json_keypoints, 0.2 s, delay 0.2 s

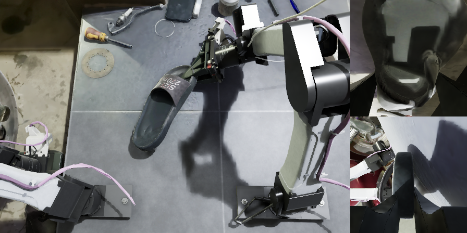R 315 -8 41, -4 89 -44, -26 -44 -86, 15. L 44 418 -132, -1 -1 -100, 0 -100 1, 81. Camera 1 -3 714, 29 4 -96, 1 -100 -4
{"right": {"points": [319.1, -115.5, 94.8, 319.0, -0.5, 56.5, 310.1, -15.8, 26.3]}, "left": {"points": [44.9, 419.4, -12.4, 44.1, 367.2, -131.6, 44.1, 468.0, -133.1]}}

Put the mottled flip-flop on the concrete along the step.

{"right": {"points": [318.3, -115.3, 97.6, 315.1, -2.4, 55.8, 310.0, -10.8, 38.4]}, "left": {"points": [45.0, 419.4, -12.4, 44.3, 372.8, -131.8, 44.2, 462.8, -133.0]}}
